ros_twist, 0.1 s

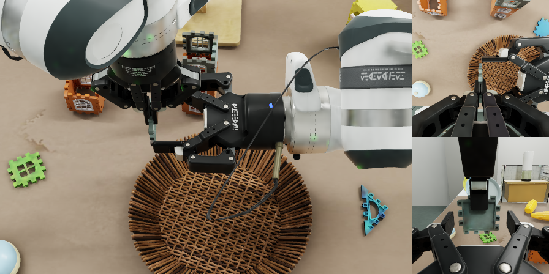R 411 81 187, -5 100 0, 100 5 0, 72. L 409 88 212, 0 0 -100, 5 -100 0, 6. Camera -7 2 867, 50 2 -86, 4 -100 0

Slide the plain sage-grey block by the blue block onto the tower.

right_twist: {linear: {x: 0.000, y: 0.000, z: 0.000}, angular: {x: 0.00, y: 0.00, z: 0.00}}
right_gripper: {position: 0.072}
left_twist: {linear: {x: 0.000, y: 0.000, z: 0.000}, angular: {x: 0.00, y: 0.00, z: 0.00}}
left_gripper: {position: 0.000}
